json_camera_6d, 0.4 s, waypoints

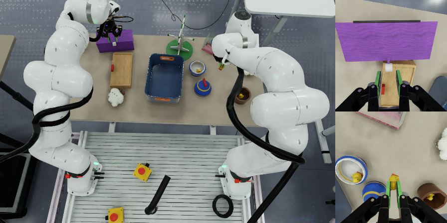R 302 -261 1229, -1 38 93, 97 22 -8, 16. L -314 -413 1270, -1 39 92, 99 -9 5, 36. Camera 1149, 2 -39 -92
{"right": {"position": [0.302, -0.261, 1.229], "rotation": [0.238, -0.899, 0.369, 0.971, 0.223, -0.083], "gripper": 0.016}, "left": {"position": [-0.314, -0.413, 1.270], "rotation": [-0.106, -0.917, 0.384, 0.994, -0.092, 0.054], "gripper": 0.036}}

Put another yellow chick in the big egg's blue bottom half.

{"right": {"position": [0.203, -0.290, 1.250], "rotation": [0.295, -0.881, 0.371, 0.956, 0.278, -0.098], "gripper": 0.000}, "left": {"position": [-0.314, -0.413, 1.270], "rotation": [-0.106, -0.917, 0.384, 0.994, -0.092, 0.054], "gripper": 0.035}}
